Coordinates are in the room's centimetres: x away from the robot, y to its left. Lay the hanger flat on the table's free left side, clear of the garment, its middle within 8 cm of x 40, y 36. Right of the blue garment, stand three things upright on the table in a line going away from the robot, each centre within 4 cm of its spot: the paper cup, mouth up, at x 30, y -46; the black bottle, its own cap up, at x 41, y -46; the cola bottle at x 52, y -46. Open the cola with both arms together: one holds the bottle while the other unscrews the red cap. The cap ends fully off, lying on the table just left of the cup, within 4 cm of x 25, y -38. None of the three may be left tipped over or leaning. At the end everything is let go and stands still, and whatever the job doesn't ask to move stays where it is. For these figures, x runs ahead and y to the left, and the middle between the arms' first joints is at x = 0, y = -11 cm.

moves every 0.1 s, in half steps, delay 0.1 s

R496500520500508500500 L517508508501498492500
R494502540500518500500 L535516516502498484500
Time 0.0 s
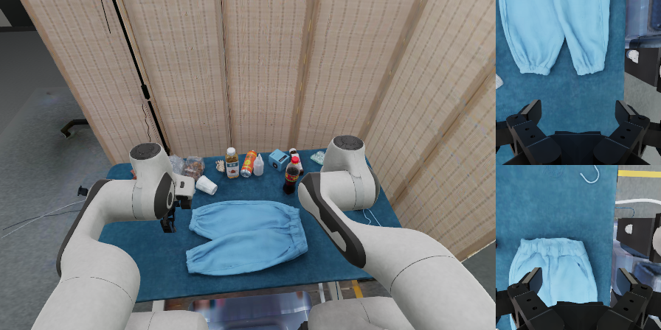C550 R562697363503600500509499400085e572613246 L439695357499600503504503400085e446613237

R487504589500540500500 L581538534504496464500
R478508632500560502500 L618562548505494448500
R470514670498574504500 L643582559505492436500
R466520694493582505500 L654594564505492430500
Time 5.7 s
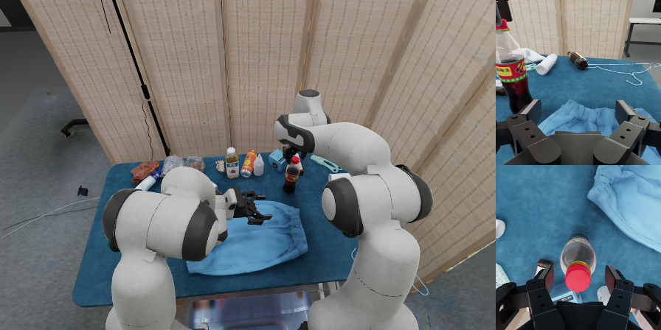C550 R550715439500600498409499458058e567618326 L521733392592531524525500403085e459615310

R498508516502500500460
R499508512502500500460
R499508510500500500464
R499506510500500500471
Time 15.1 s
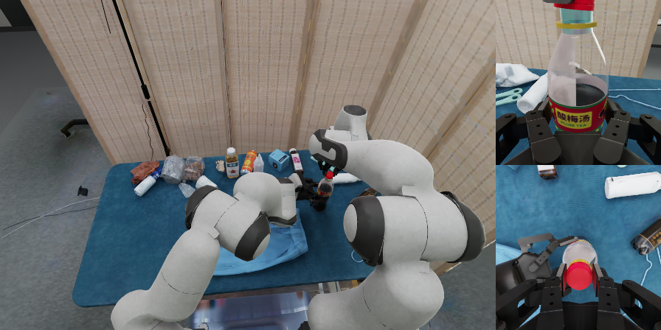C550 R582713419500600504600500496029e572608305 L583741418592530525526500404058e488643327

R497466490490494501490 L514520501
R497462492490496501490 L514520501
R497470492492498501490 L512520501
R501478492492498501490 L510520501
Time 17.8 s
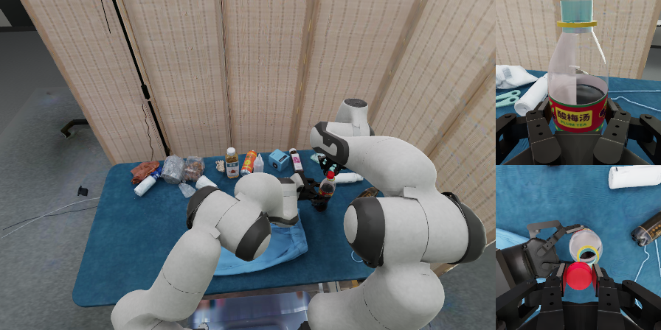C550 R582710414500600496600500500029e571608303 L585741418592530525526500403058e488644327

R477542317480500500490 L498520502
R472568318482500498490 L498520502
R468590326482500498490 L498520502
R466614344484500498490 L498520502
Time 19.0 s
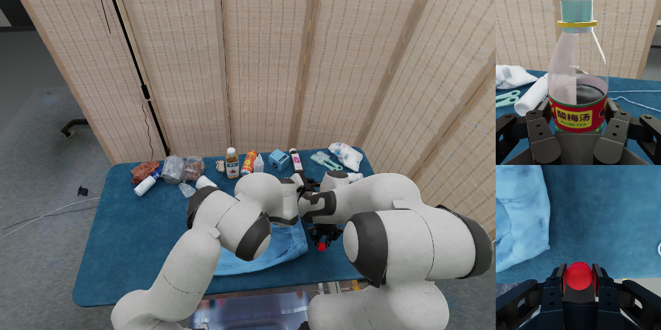C550 R572754358499595468600502501029e569606298 L585741418592530524526500403058e488644327

R487586452 L498520502
R492568465 L498520502
R495556473 L498520502
R498540482 L498520502
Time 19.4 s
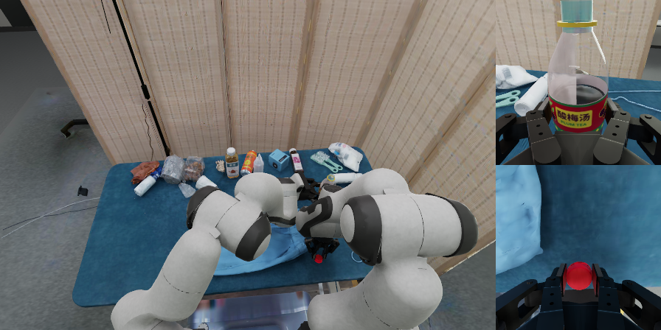C550 R570766352498594466600503500029e571609307 L585741418592530524526500403058e488644327

R497530488 L498520502
R499522492503500494490 L498520502
R501516494503500494490 L498520502
R501512494503500494521 L498520502500500504527
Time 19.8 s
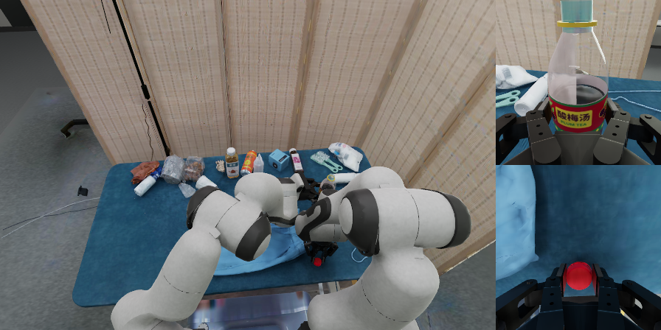C550 R570770351497594466600503500029e571610311 L585741418592530524526500403058e488644327

R501508494503500494521 L498520502500500504527
R500508496503500494521 L498520502500500504527
R500506496503500494513 L498516504500500502520
R500506496503500494500 L497502508502500502511
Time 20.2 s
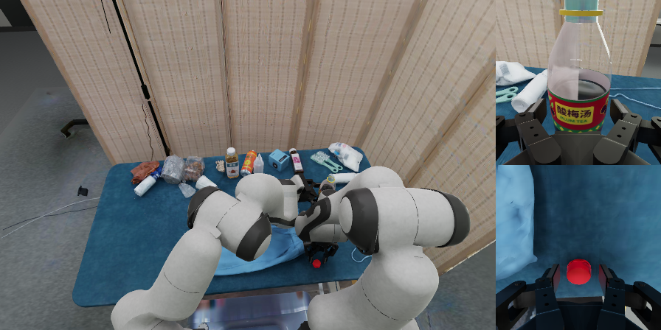C550 R570770351498594466600502500048e571611312 L585744417592531524526499403078e488644327

R501506494 L497492510
R501504494 L497486508
R501502494 L496488504
R502500496 L494494499
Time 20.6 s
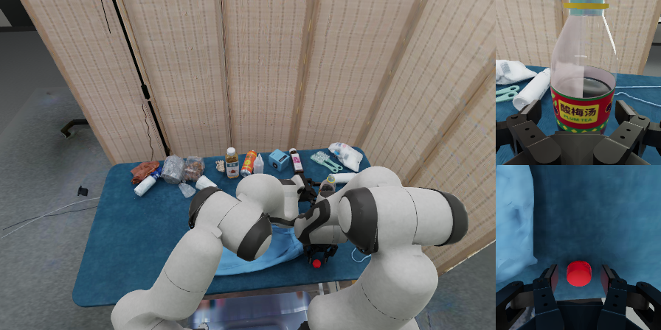C550 R570771350500594467600500500050e571611312 L585744418592531525526500403085e489645328

L494496497
L496496496
L499496494
L499496494
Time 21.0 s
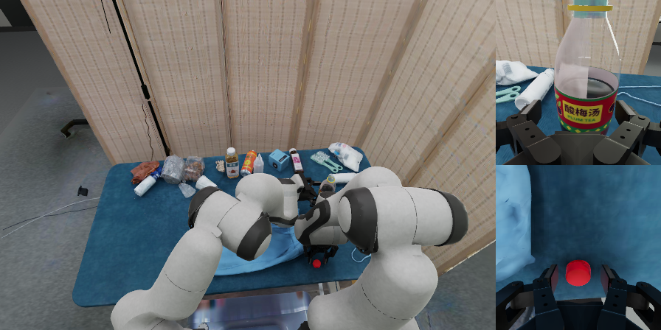C550 R570771350500594467600500500050e571611312 L585744419592531525526500403085e489645328

L499496494
L499496494
L499498494
L497498494
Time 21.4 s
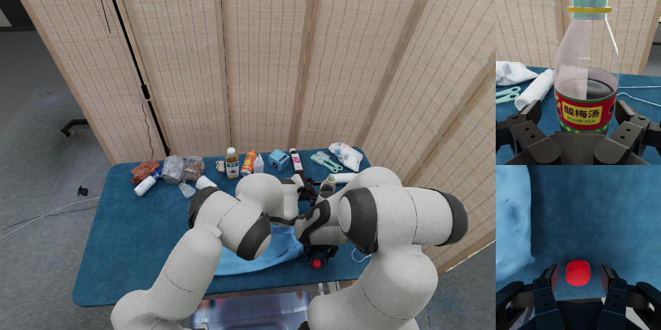C550 R570771350500594467600500500050e571611312 L585744419592531525526500403085e489645328

L497500494
L496500496
hold
hold
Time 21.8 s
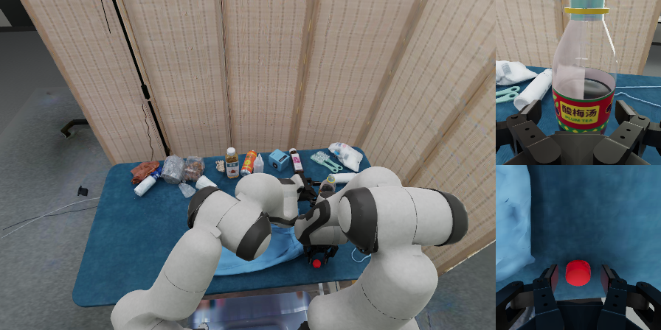C550 R570771350500594467600500500050e571611312 L585744418592531524526500403085e488645328

hold
hold
hold
hold
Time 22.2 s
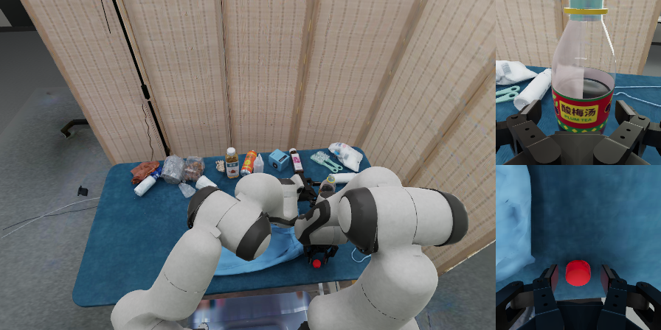C550 R570771350500594467600500500050e571611312 L585743418592531524526500403085e488645327

hold
hold
hold
hold
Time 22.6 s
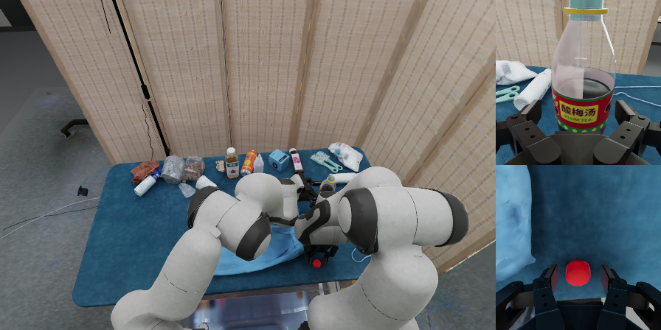C550 R570771350500595467600500500050e571611312 L585743418592531524526500403085e488645327

hold
R500482504 L484494496
R499466510 L467488493
R509424529500502500535 L422474480
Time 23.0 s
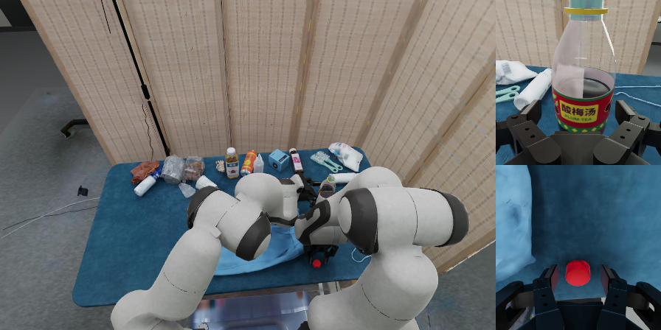C550 R570770350500595467600500500050e571610311 L584743418592532525526500403085e487644327

R517386548500506500535 L385458468
R555382574502516500532 L347448466490496501500
R591392588504526502523 L324442468480490502500
R623420593504536502513 L323448484459476506500
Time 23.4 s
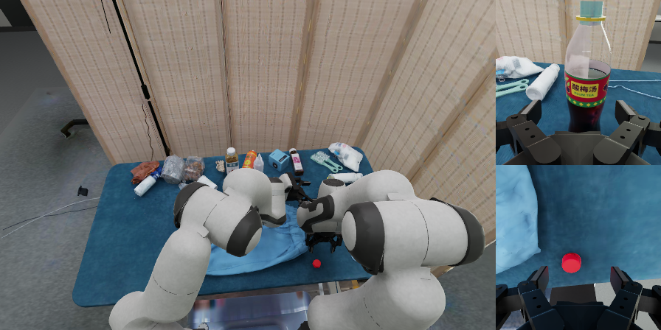C550 R574757357501595468600498497076e570607302 L569740416591533525527499404085e481636325

R643446593504540504500 L329454498441466510500
R647464600502540504500 L342466512426458513500
R644474605500540504500 L351472523422454516500
R637482617498540504500 L356480531420450516500
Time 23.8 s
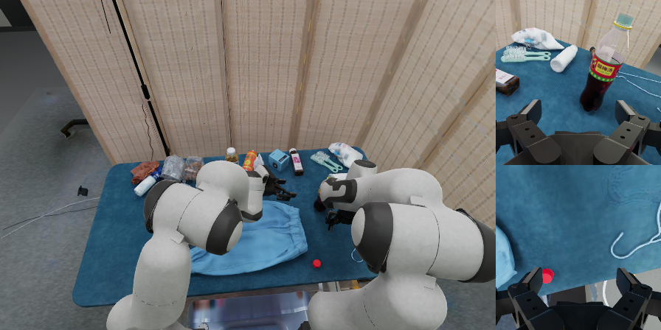C550 R595745371496597474597498477084e574607300 L543735417584546528542475413085e470625320

R630488626498540504500 L355484537420446518500
R623494637495542506500 L353490541422442518500
R620496645495546506500 L351492543424440518500
R615500653495546506500 L351494545426436518500
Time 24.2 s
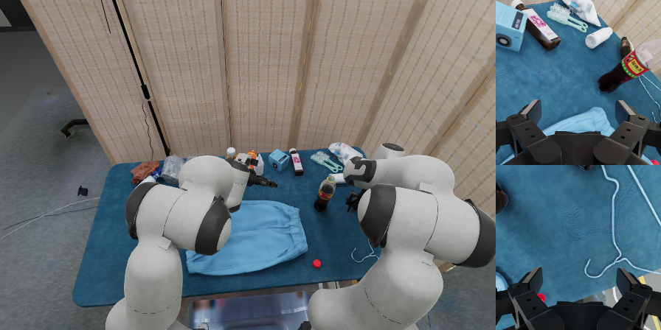C550 R616740387492597477591497459084e581611310 L520733422572565524564451442085e464620317

R614504659497546506500 L350494549430432519500
R608510666497546508500 L352494555434430519500
R605512672497548508500 L355496557436430520500
R595536669497548508500 L355500561438428520500
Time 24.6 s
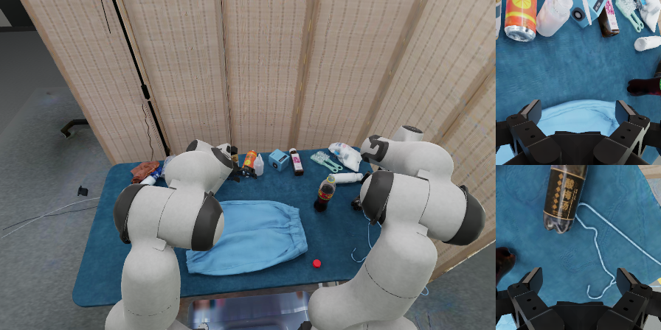C550 R632736407488597480580498440084e589620325 L496732427556581519583446485085e461619317

R588558662497548508500 L353506565441426522500
R558578621497540508500 L350514571445424527500
R532588580497530508500 L350520573447422529500
R511568545497518508500 L354526575448422533500
